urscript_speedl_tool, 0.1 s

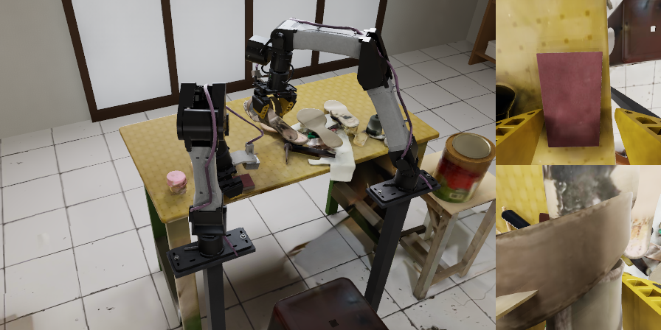R 73 715 1148, -13 99 -10, 87 16 47, 63. L -48 861 988, 24 97 6, 32 -2 -95, 82. Camera 874, 0 62 78, 100 0 0

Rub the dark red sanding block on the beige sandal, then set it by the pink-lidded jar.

speedl(in_tool([0.000, 0.000, 0.000, 0.00, 0.00, 0.00]), a=5) # right
rq_move(195) # right
speedl(in_tool([-0.004, 0.011, -0.001, -0.03, -0.03, -0.01]), a=5) # left
rq_move(44) # left
